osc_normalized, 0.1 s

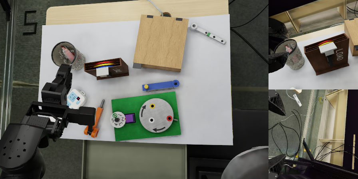R 486 -335 195, 79 22 -57, 27 -96 0, 92. L 278 557 186, 72 6 -70, -69 24 -69, 32. Camera 147 216 865, 10 17 -98, 3 -99 -17

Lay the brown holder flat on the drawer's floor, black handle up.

[0.000, 0.000, 0.000, 0.000, 0.000, 0.000, -1.00, -0.032, -0.030, 0.014, -0.101, -0.032, 0.051, 0.28]
